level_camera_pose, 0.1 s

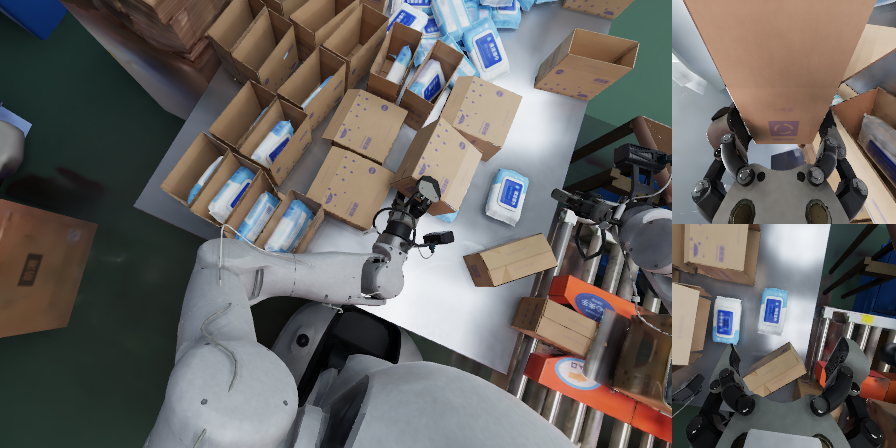R 523 618 174, 14 82 55, 97 0 -25, 120. L 200 700 231, 42 9 91, -38 92 9, 98. Camera 858, 1 98 19, 100 -1 0
R631654293514582555597500475120 L550675308542509591462592509098

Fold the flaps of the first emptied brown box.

R631654293514582555597500475121 L550670306543511589484599495088
